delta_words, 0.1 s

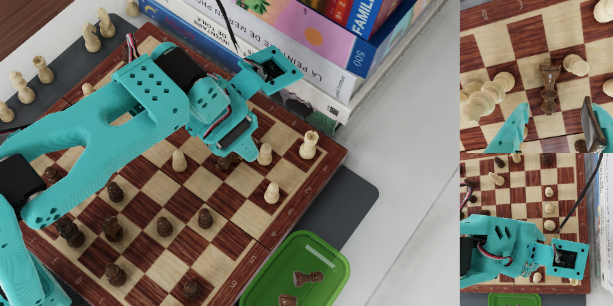R 12 483 261, 24 94 22, 63 3 -78, 27. Camera 555, 1 89 45, 100 -1 0

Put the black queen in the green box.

R left 4 down 8 near 1 tipaway 0 open 1
